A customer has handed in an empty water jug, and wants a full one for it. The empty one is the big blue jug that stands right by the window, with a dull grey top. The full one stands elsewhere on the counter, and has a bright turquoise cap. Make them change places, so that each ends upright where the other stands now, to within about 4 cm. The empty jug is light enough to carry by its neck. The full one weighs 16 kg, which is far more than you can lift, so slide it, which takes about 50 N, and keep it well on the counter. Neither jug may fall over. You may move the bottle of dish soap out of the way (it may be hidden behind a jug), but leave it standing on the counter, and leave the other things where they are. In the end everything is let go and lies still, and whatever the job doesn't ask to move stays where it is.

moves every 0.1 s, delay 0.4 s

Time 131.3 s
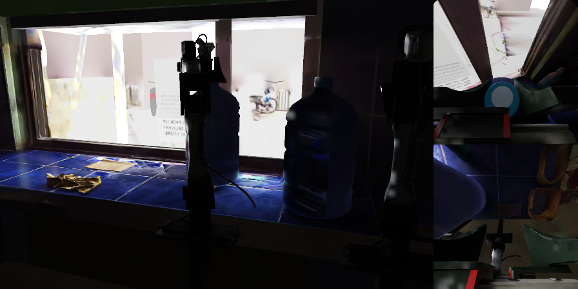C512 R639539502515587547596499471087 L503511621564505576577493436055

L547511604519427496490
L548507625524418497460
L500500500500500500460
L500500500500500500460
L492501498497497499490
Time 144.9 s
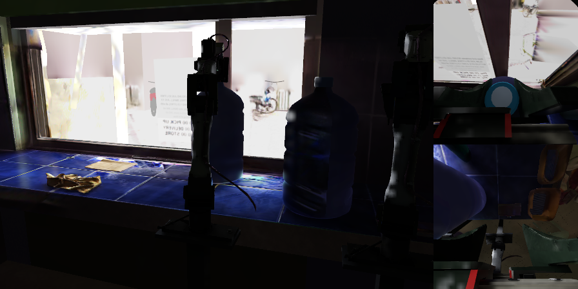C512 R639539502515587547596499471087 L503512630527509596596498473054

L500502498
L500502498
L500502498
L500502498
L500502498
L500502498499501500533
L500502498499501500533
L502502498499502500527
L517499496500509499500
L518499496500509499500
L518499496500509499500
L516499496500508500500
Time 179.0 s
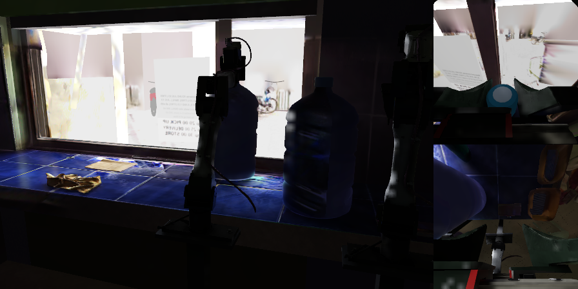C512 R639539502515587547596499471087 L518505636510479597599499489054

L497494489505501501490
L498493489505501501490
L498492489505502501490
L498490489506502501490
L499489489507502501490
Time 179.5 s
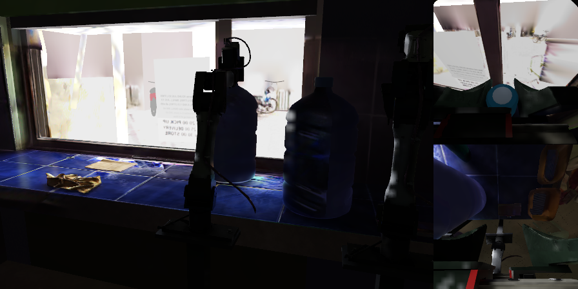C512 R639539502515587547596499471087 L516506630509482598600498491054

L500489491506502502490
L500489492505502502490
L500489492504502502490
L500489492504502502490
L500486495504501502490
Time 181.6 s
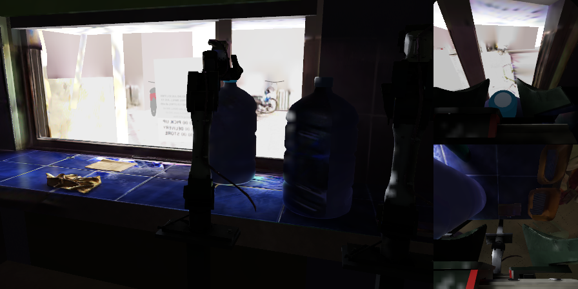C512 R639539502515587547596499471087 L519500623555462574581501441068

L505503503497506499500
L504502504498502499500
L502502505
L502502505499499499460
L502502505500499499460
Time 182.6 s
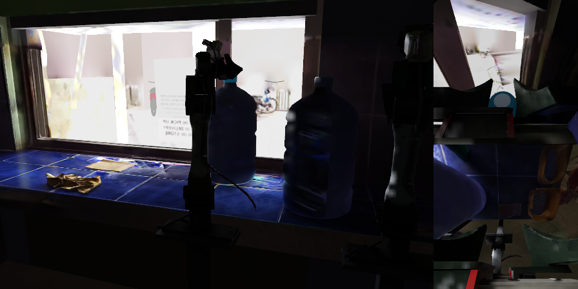C512 R639539502515587547596499471087 L521499621570460559565500424052

L505504503
L505504503
L505504503
L505504503
L505504503
L505504503
L503505501499501499514
L501507499499501499512
L502507499499501499510
L501508500
L501508501497501499500
L501508500497501499500
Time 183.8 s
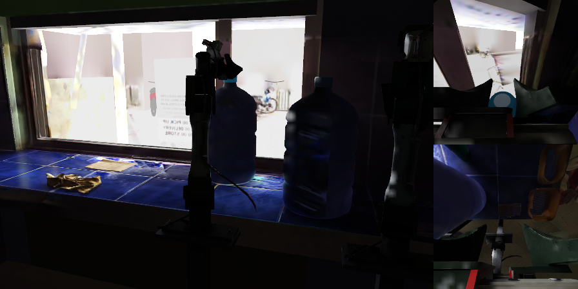C512 R639539502515587547596499471087 L521498621570460559565501424058

L501508501497501500500
L501508500
L501507500
L501506500
L501503499
L501501499
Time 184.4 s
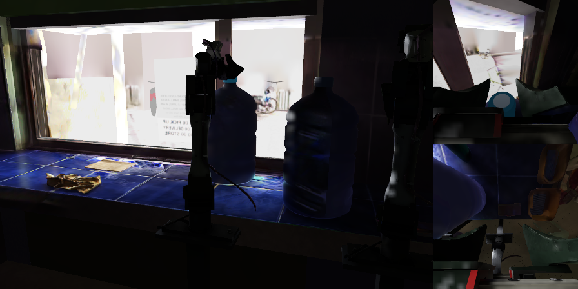C512 R639539502515587547596499471087 L521499621570459559564501424063

L502500499
L502499499
L501499499
L502499499
L502499499
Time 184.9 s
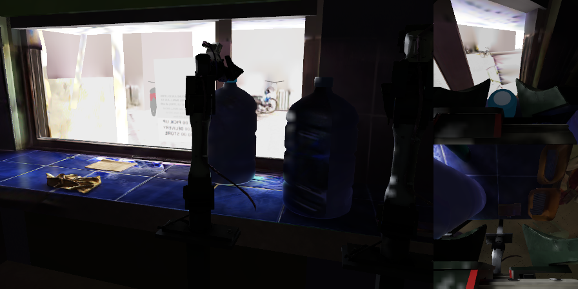C512 R639539502515587547596499471087 L521501621570461559564499423063

L501499499
L501499499
L501498499
L500503498
L498506498499500501500
L497509498499500502500
L498505497499500503500
L498501497501499503500
L498494497503499502500
L498490497504499502500
L498488497504499501500
L498485498505498501500
L497485498505498501500
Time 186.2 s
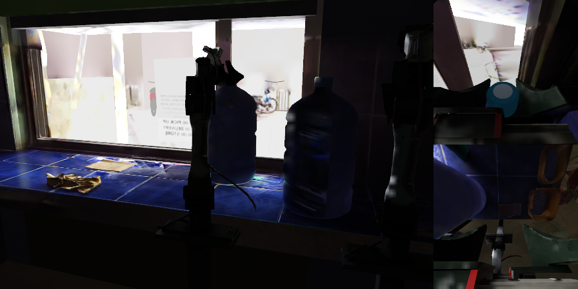C512 R639539502515587547596499471087 L521507622572465561563495423063

L497484498505498501500
L497484498505498501500
L497484498505498501500
L497484498506498500500
L496484498506498500500
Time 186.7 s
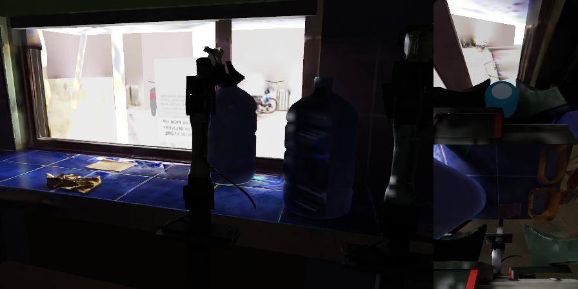C512 R639539502515587547596499471087 L522508622572467561563495422063

L496484498506498500500
L497484498506498500500
L497484498506498500500
L497487498504498500500
L497491499503498500500
L497491499503499500500
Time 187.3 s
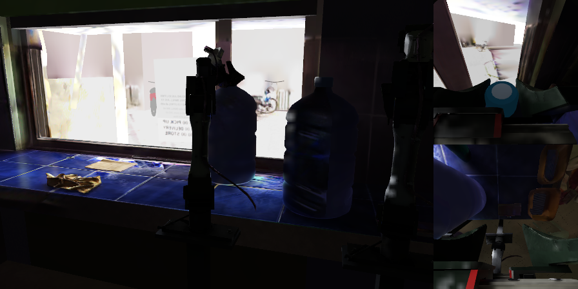C512 R639539502515587547596499471087 L522507622572467560563495422063

L497490501503497498460
L499488504503495497460
L503488507503494496460
L504489509503493495460
L506488513503491494460
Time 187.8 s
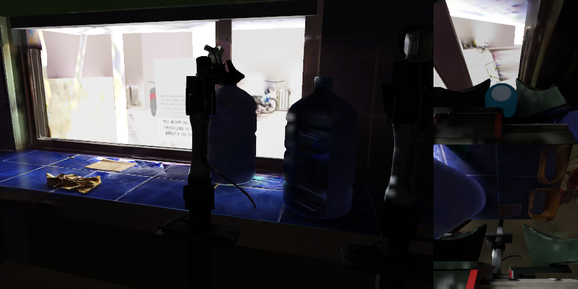C512 R639539502515587547596499471087 L522506622572466560563497423059

L508487516503490493490
L510486519503489492490
L511485521503487491490
L512485523503487491490
L512485524503487491490
L513485527503487492490
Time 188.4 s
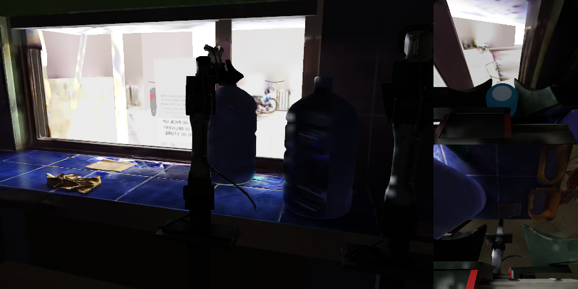C512 R639539502515587547596499471087 L522506622572466560563498423055

L514486528503487492490
L515486528503487492490
L516487528503487492490
L516487529503487493490
L517488529503487493490
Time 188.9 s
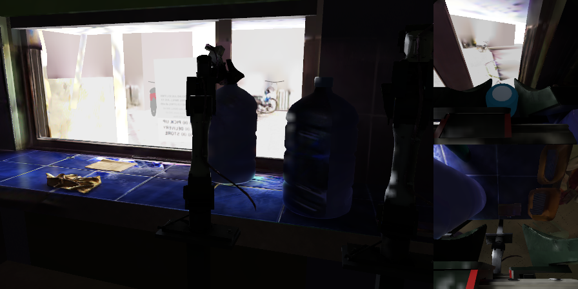C512 R639539502515587547596499471087 L523506624573468560563497422055

L517489528503487493490
L518489528504487494490
L518490528504487494490
L519491528504487494490
L515490525506481495490
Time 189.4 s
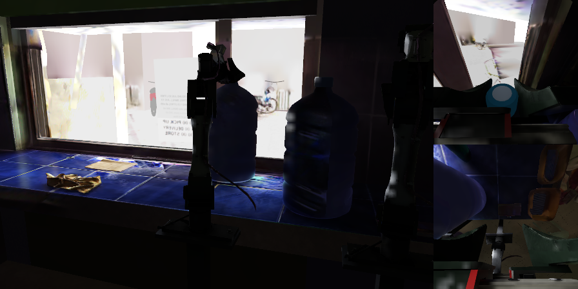C512 R639539502515587547596499471087 L524505628573470561563495422055

L512489522507475496490
L510489521508469496490
L508488520509463497490
L509488518509462498490
L509488515509463499490
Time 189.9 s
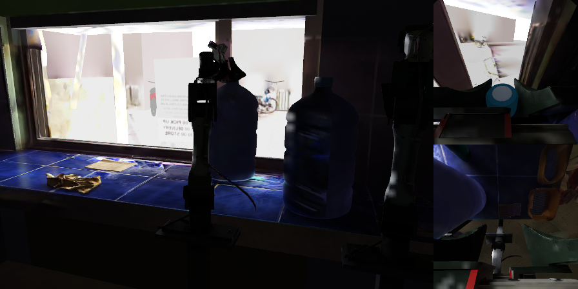C512 R639539502515587547596499471087 L525505631574472562563493422055

L508488512509465499490
L504489510509466499490
L497490510508467498490
L500491507507469499490
L501492504506472499490
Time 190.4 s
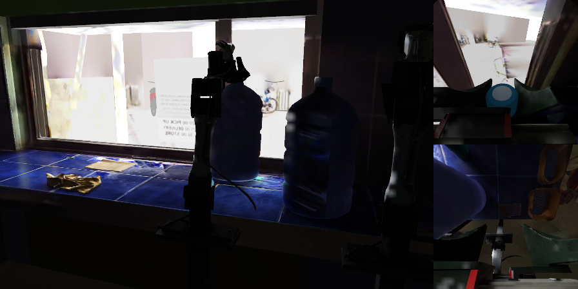C512 R639539502515587547596499471087 L530505631562473574576497435055

L508489502508469499490
L512488506510462499490
L517486510513453497490
L523483518517444497490
L530479531523430495490
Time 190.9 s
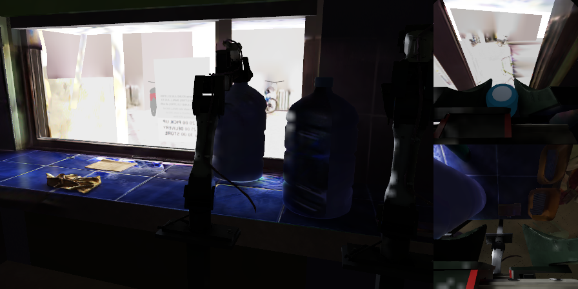C512 R639539502515587547596499471087 L531505629556476579582499442055

L531480533523424494490
L528485532520423494490
L537488522520427497490
L541486533523418498490
L532489529520422497490
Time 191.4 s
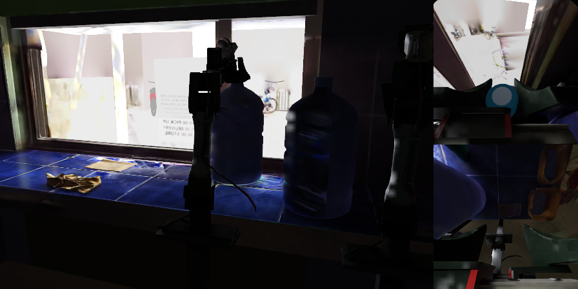C512 R639539502515587547596499471087 L529507623565484574575499434054

L541489522521428499490
L541487519523429498490
L542485520526428497490
L531490516521431497490
L541487514524433497490
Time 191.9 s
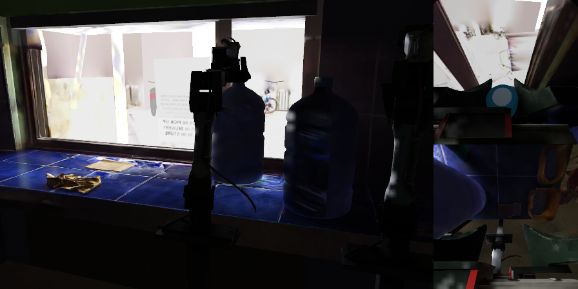C512 R639539502515587547596499471087 L529507623559485579580500440054

L540487508522437497490
L530492508519440497490
L540489506522443498490
L538490499521447498490
L539490496521451498490
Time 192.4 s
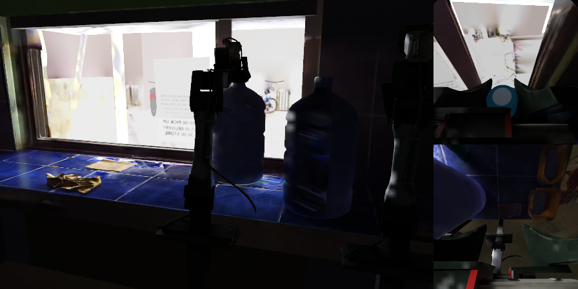C512 R639539502515587547596499471087 L528506624550481584586500449054

L539489495522452498490
L529498495516455498490
L534494494520457498490
L539489493522459498490
L539490492519461498490
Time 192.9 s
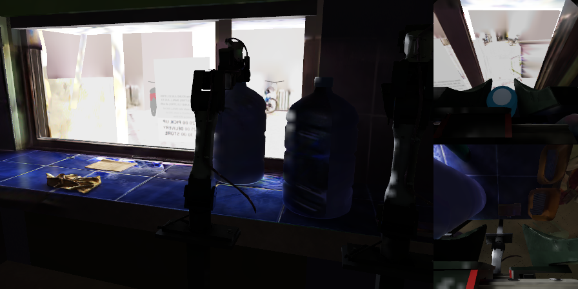C512 R639539502515587547596499471087 L528505625541476588591501458054

L539489496521460497490
L526498497511464498490
L529493495514465497490
L533491491512470497490
L523497496508473498490
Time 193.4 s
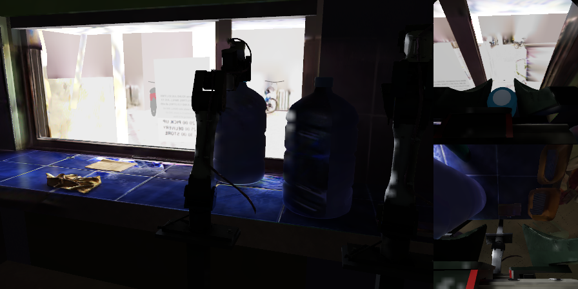C512 R639539502515587547596499471087 L527503625533472590594502467053

L522497496508475498490
L529488496515466498490
L515496497509467499490
L517502497501488500490
L521502501
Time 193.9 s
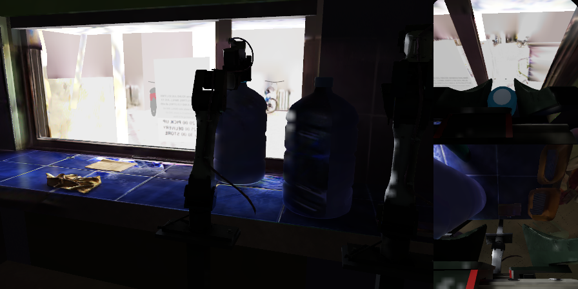C512 R639539502515587547596499471087 L527503625527472592596501473054

L523502501501505501490
L524501504501506501490
L524499507501506501490
L524498509501507501490
L500500500500500500490
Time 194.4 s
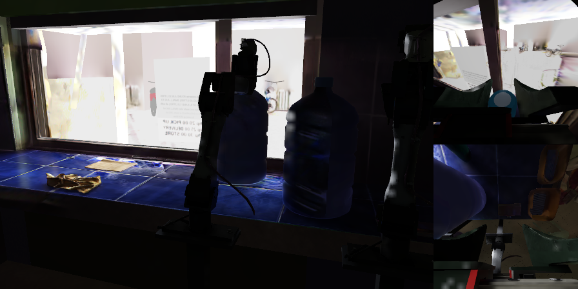C512 R639539502515587547596499471087 L524500624491463592599501510054

L500500500500500500490
L501500500
L502500500
hold
hold
